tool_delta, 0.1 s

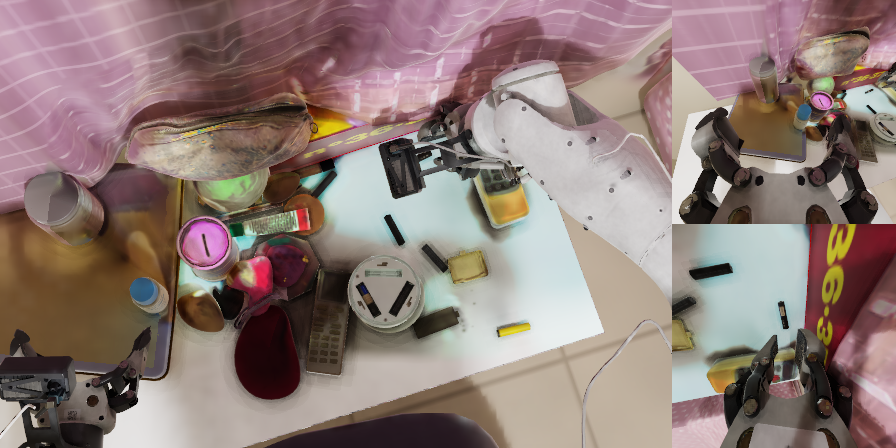R 133 1242 364, -34 93 11, -28 -21 93, 24. L -270 1073 110, -3 29 96, 100 -2 4, 120. Camera 1288, 0 98 21, 100 0 0

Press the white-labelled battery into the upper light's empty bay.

R505496512497500498497
